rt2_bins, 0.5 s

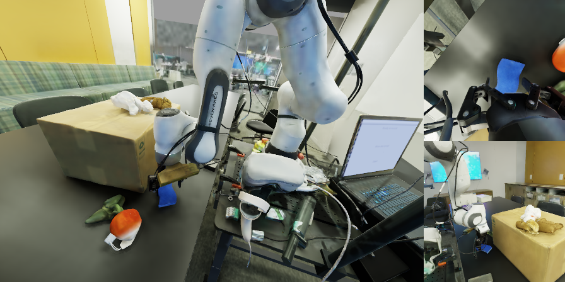R 408 221 30, 0 0 -100, 64 77 0, 89. Camera 194 565 512, 17 -86 -49, -95 -27 15

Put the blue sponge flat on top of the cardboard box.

0 128 128 127 128 128 128 0
